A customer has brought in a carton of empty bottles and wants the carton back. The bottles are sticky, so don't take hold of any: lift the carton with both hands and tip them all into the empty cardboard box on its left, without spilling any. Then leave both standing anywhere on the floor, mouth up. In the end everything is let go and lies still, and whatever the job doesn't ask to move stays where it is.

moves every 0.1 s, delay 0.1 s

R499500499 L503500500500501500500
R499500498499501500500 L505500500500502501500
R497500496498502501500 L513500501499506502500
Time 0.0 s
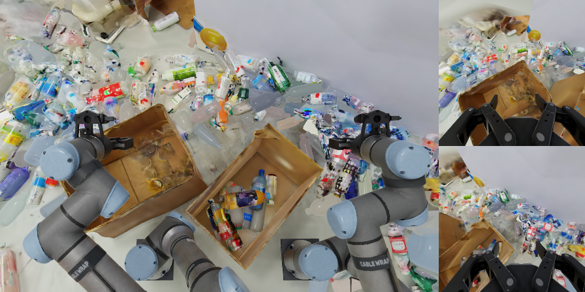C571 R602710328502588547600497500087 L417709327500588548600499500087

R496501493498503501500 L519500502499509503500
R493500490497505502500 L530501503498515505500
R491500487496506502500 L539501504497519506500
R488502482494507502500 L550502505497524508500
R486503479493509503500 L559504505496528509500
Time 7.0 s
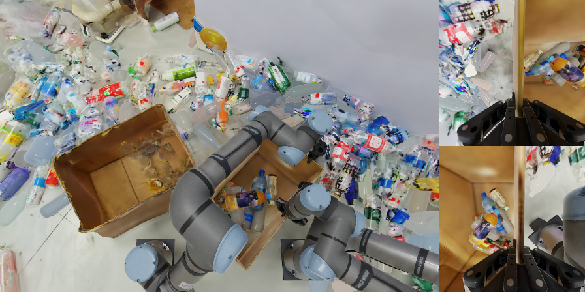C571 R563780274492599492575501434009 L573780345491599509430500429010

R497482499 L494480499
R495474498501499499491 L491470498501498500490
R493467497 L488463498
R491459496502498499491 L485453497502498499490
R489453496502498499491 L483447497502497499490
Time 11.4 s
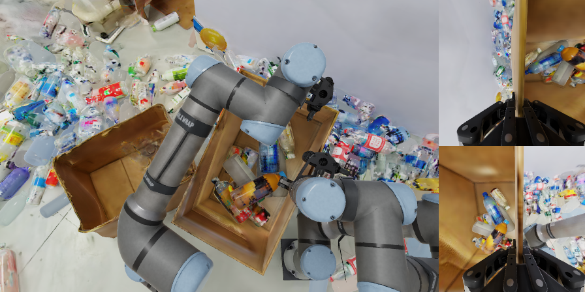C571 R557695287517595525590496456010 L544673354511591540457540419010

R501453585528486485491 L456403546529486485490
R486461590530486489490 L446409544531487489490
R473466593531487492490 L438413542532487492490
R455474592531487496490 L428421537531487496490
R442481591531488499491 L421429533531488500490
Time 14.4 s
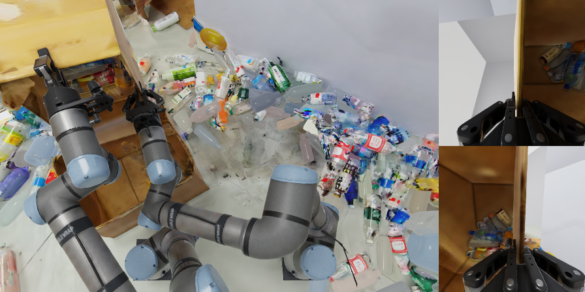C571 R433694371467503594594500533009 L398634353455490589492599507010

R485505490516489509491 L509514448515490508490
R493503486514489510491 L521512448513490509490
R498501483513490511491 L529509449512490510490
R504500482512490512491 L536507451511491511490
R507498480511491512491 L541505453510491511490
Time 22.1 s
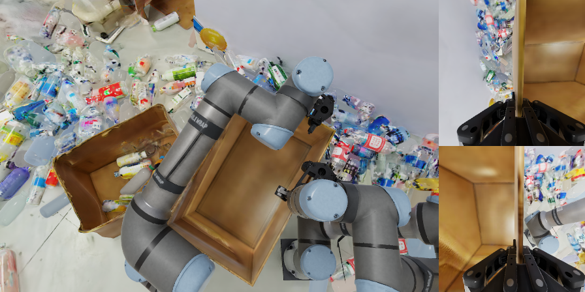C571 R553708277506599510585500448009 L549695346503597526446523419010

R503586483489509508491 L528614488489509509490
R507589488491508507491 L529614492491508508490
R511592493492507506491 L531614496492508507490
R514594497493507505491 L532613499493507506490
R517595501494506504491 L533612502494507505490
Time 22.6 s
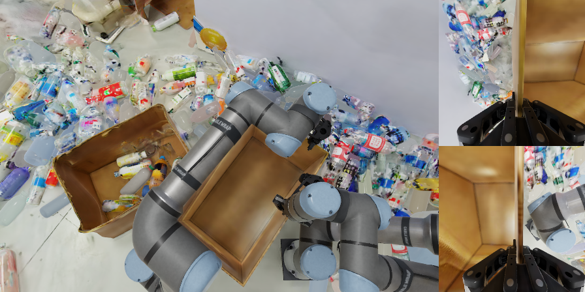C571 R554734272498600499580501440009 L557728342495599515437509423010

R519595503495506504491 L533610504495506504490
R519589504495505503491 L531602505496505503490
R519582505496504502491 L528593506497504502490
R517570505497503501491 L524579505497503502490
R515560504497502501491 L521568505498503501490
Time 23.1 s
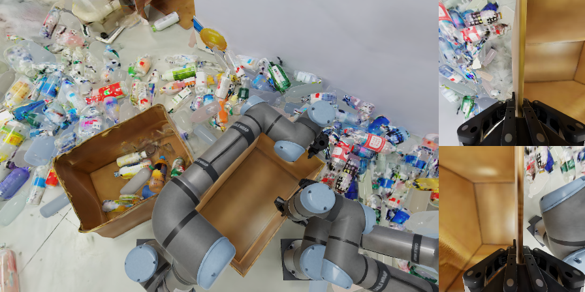C571 R559760273493600494577501436009 L566758344492599511433502426010

R513550503 L517556504498502501490
R512543503 L515548504
R510534502499501500491 L512539503
R508527502 L510532502499502500490
R506519501 L507523501
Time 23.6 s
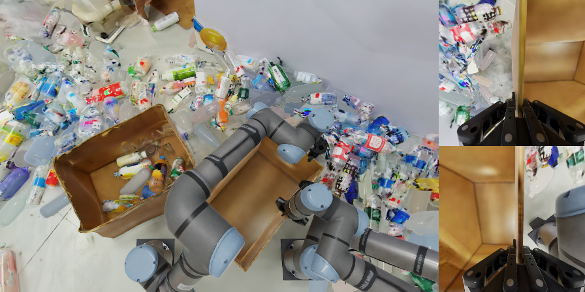C571 R562775274492599492576501435009 L571774345491599509431501427010

R504512500 L504516501
R503507499499501499526 L503510500500501500525
R502504499499501499526 L502507500500500500525
R502503499499501499526 L501505500500500501525
R502502499499500499526 L501504500500500501525
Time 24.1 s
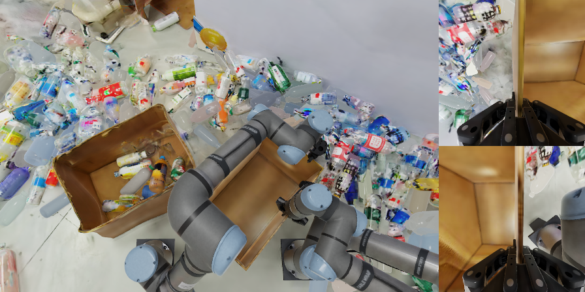C571 R563778274492599492575501434012 L572777345492599509430501428014

R502502500500500499520 L501505499499500501516
R502502500500500499506 L501504499
R502502500 L501505498
R502502500 L501504498
R502502500 L501505498
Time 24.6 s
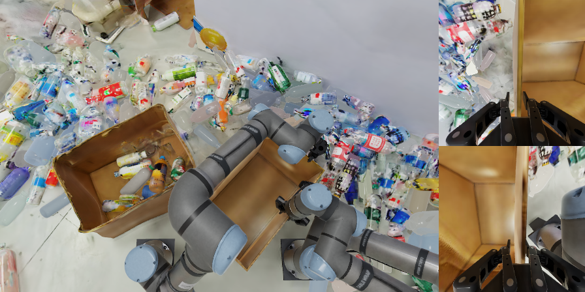C571 R563778274492599492575501434035 L572777346491599509431500428035

R502502500 L501505498
R502502500 L501504498
R502502500 L501504498
R502502500 L501504499
L501504499
L501504499
R500495499500500500540 L501499498500500500540
R500489499500500500540 L501494498500500500540
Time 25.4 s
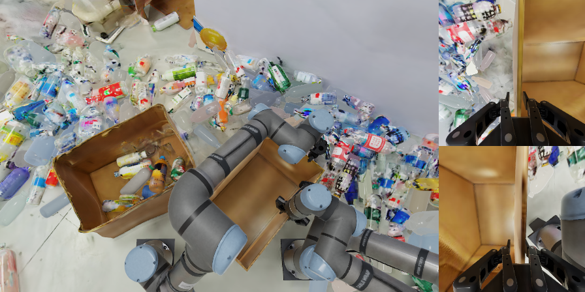C571 R564778274493599492575500434035 L572777346491599509431500428035

R500473499500500500540 L501478498500500500540
R499457500500500500540 L501462498500500500540
R499438500500500500540 L501440499500501500539
R499422500500500500529 L501423499500501500523
R499419500500500500515 L500420499500501500512
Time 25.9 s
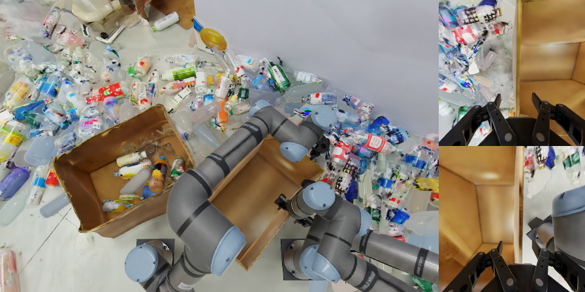C571 R564769274493599492575500434074 L572769345491599509431500428075

R500420500500500501513 L500421498500500500513
R500435500500500501507 L500436498
R500449500 L500450498
R500467499 L500467498
R500480499 L500480498
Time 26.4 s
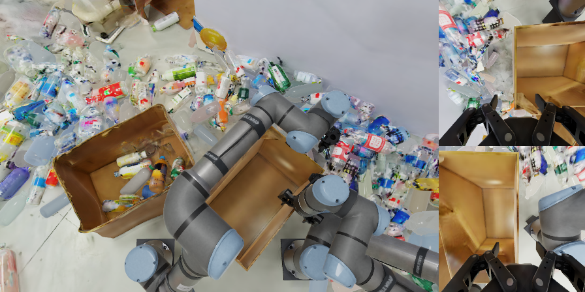C571 R564749274493599492575500434087 L572749345491599509431500428087

R499489499 L500489499
R499494500 L500495499
R499496500 L501498499
R499497500
R499498500
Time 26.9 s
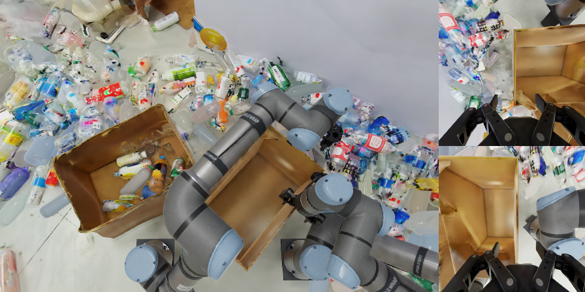C571 R564745274492599492575500434087 L572745345491599509431500428087

hold
L501502499
L500502499
L500502500
hold
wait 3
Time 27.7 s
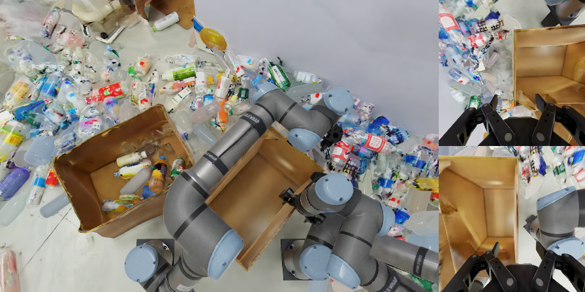C571 R563745274492599492575500434087 L573745345491599509431500428087

hold
hold
hold
hold
hold
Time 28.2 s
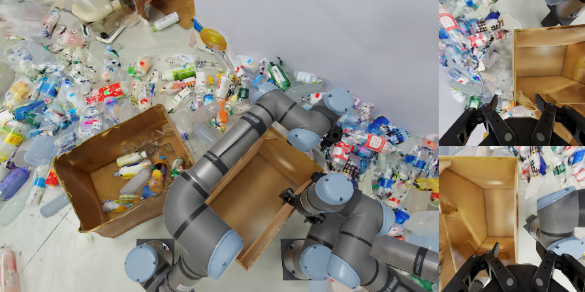C571 R563745274492599492575501434087 L573745345491599509431500428087

hold
hold
hold
hold
hold
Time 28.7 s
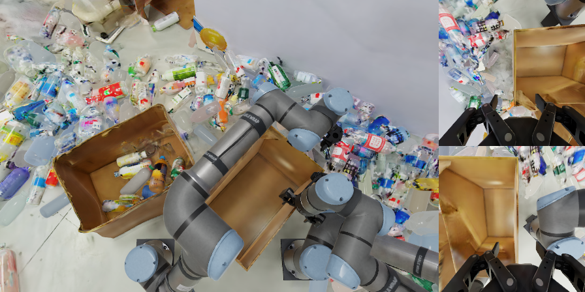C571 R563745274492599492575501434087 L573745345491599509431500428087

done
